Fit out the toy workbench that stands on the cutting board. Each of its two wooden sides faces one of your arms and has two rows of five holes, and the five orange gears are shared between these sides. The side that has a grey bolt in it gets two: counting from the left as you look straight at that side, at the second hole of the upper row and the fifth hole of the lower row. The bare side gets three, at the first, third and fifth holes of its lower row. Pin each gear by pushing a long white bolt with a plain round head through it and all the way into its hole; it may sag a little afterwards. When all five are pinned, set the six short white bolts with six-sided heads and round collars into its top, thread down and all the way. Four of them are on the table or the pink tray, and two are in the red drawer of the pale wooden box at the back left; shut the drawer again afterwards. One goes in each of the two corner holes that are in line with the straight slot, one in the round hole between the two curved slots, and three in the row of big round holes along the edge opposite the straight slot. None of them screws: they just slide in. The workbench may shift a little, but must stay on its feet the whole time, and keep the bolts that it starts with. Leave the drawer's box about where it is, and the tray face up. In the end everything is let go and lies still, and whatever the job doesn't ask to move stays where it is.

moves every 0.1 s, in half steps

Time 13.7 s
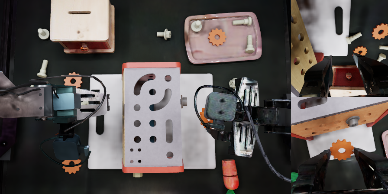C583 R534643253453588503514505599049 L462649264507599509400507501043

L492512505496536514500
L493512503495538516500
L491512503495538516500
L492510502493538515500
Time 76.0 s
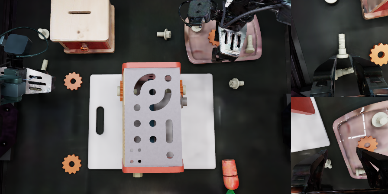C583 R545661299486598483521520596061 L422672284505592538599500485023

R527508561521500483500
R527510558519500486500
R526514555518502488500
R522514550518502488500
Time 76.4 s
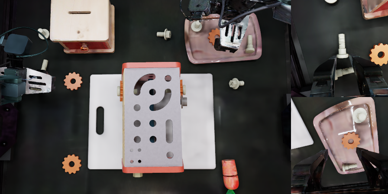C583 R549662308495600494522507597061 L422672284505592538599501485023

R515522536513502492500
R509526523508500495500
R506528516
R510528511
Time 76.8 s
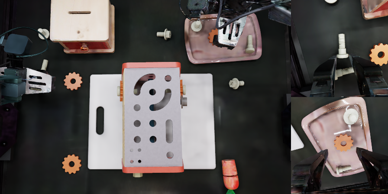C583 R549665312496600499522502598061 L422672284505592538599501485023

R511526509501502496500
R512526503
R512526503
R513526502
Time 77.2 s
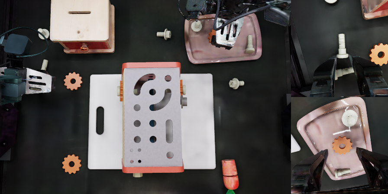C583 R549668313497600499521501598061 L422672284505592538599500485023

R513522499
R512516500
R513512499
R514512500
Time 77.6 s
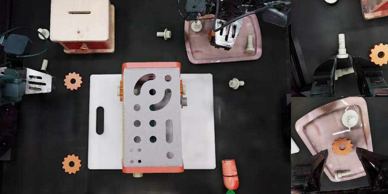C583 R549669313497600499522501598061 L422672284505592538599500485023

R513510499
R514510500
R510508499
R507504500
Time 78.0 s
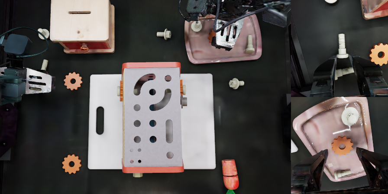C583 R551670313498600499522502598061 L422672284505592538599500485023

R503502499
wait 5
R498504499
R497506501
R497512501
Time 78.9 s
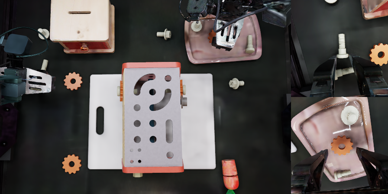C583 R551671313498600499522502597061 L422672284505592538599500485023

R496516499500502500500
R496514499
R497514501
R497516498
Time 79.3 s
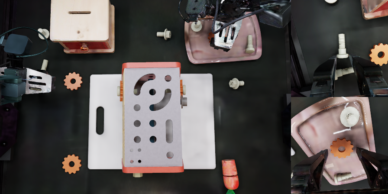C583 R551673313498600499524501597061 L422672284505592538599500485023

R498512499
R498510499
R499506497
R498504499
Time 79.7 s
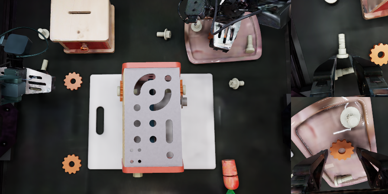C583 R551675313498600499524501597061 L422672284505592538599500485023

hold
hold
R498500499500498500460
R498500499500498500460
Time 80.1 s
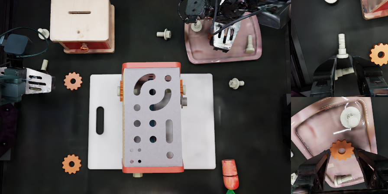C583 R551675313498600499524501597049 L422672284505592538599500485023

R498500499500498500460
R498500499500498500460
R498500499500500500460
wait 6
R498490499 L501490498
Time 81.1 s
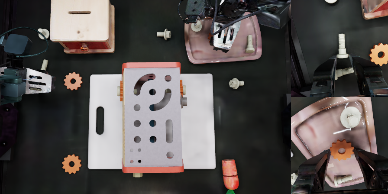C583 R551675313498600499524501597049 L422672283505592538599501485023

R498480499 L501480496
R488454500505498503490 L512462493501506498490
R475428503509498508490 L524450492501512496490
R453414506516498515490 L542450491503520492490
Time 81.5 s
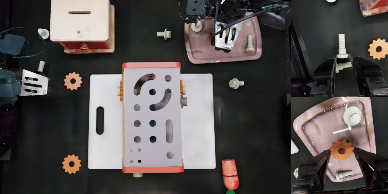C583 R549669312498600500523500597049 L421668281505593537598502481023

R442414505517498521490 L549456491501524491490
R441420502517498521490 L552462493502524489490
R438422500518498524490 L552466493502526489490
R433422500520498525490 L556466491504528491490
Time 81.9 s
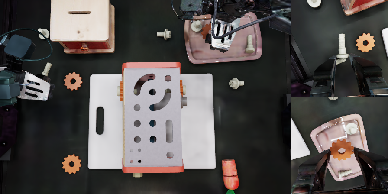C583 R541658311488599508521494598049 L427663279513593535594499467023

R430422497519498526490 L559466490504530491490
R429422495518498528490 L559464490504530491490
R429420492518496531490 L558462488503530488490
R430420490518496531490 L558460488503528488490
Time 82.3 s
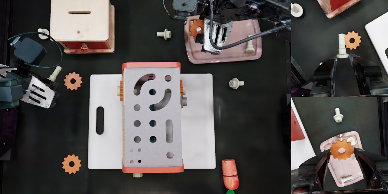C583 R530648309474595517520488597049 L434660276521592532587498451023

R429422485515498531490 L558458485504530486490
R429422480515498531490 L558456485506530487490
R431424481515496531490 L556458484506528487490
R430424476514496533490 L556456484506530487490
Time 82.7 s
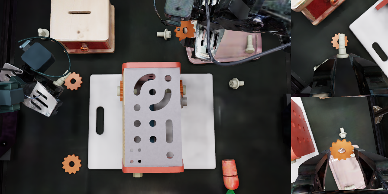C583 R519639305460589523519484597049 L440656273529591530577496437023

R431424474513496535490 L557454482506532487490
R436430473511496534490 L554454483504528486490
R440434468510496535490 L555452478505528484490
R439434462509494537490 L556448477506530483490
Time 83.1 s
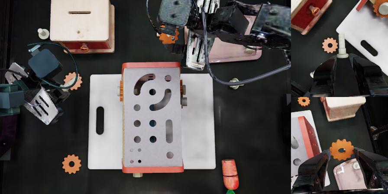C583 R510631300446580526520482596049 L445652270536589526567494426023

R450446463508494532490 L552452479507528485490
R451452454505494532490 L553448477508530484490
R452452450503494535490 L553444473508532484490
R459458457504494531490 L549448477507528485490
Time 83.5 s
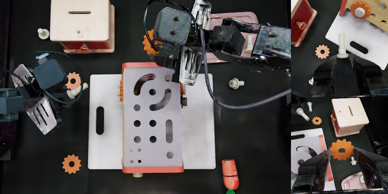C583 R500623291429566526518482597049 L452646266546586521550495414023

R462462452501494532490 L548444474508528484490
R461462443500492536490 L552438472508532481490
R467466452499494531490 L545444475506526483490
R469470444499492531490 L545440472508526481490
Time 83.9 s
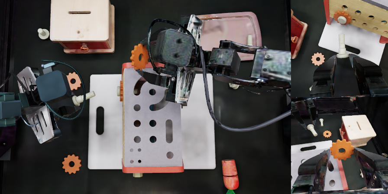C583 R493619282418553522517485597049 L456641261553583516535496406023

R471472438499490535490 L548434467510532480490
R478474450499492528490 L542442472509526482490
R480478442496490531490 L540438471508526481490
R482482436494490534490 L545430465510530480490
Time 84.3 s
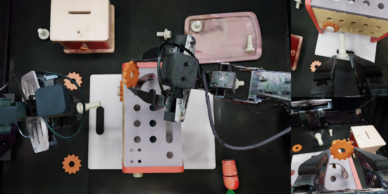C583 R489617272409538517513489598049 L461635257560580511519499402023

R484484447496490528490 L538438470508524481490
R489494440493490526490 L538438470508524481490
R491502444493490526490 L539438473508524481490
R493502445494490524490 L535440475506520483490
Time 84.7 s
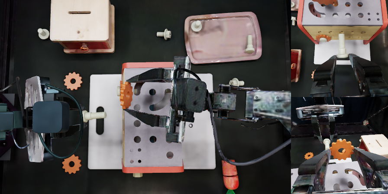C583 R487615262403523509508493599049 L465629252565576505504503400023

R496504452493490522490 L536448478505512484490
R500506460492492519490 L536454485502508487490
R500506467495494516490 L536460488502506489490
R501506469494494513490 L532464492502506489490
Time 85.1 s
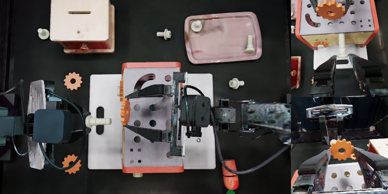C583 R486616255401513504504497600049 L468626250567574503500505400023

R502504475495496511490 L529464492502504489490
R501504484496496509490 L524466492502504489490
R501502484497496508490 L523468494501502491490
R503504485496496507490 L525470495499502490490
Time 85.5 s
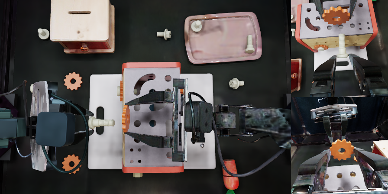C583 R487617252400508502502499600049 L470625249568573503498506400023

R504506483496496507490 L525470495498502492490
R502506482496496507490 L527468496498502492490
R502504489 L521470497501502491490
R502500494 L517472496501500491490
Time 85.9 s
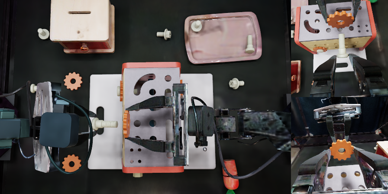C583 R487617249400505500500500600049 L471625249568573502498505400023

L516472498501500491490
L516472498500500493490
L516474498500500493490
L514472497500502493490
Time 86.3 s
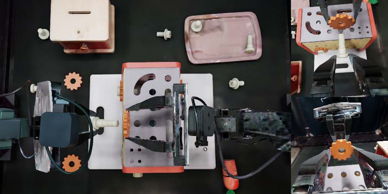C583 R487617249400505500500501600049 L472624249569572503498505400023

L511480498499502494490
L507486497
L504492501
L503496499
